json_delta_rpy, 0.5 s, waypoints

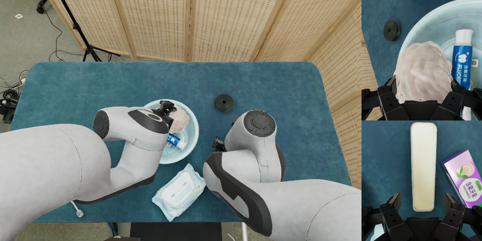R 414 -174 94, 0 0 -100, -44 -90 0, 70. L 530 47 121, 39 -43 -81, -76 35 -55, 73. Camera 240 -12 856, 36 2 -93, 6 -100 0

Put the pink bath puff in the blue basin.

{"right": {"position": {"x": -0.1, "y": 0.2, "z": -0.1}, "rotation": {"roll": 0.1, "pitch": 0.0, "yaw": 0.0}}, "left": {"position": {"x": -1.3, "y": 1.4, "z": -13.8}, "rotation": {"roll": 0.6, "pitch": -0.5, "yaw": 0.0}, "grip": 1.00}}
